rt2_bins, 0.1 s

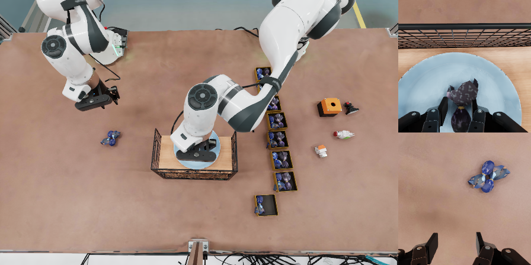R 396 -386 152, 0 0 -100, 32 -95 0, 57. L 618 1 180, 10 -9 -99, -5 -99 9, 38. Camera 825 29 934, -35 -2 -94, 0 100 -2

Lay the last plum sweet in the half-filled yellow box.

0 128 128 128 128 128 128 92 128 128 129 127 128 128 146
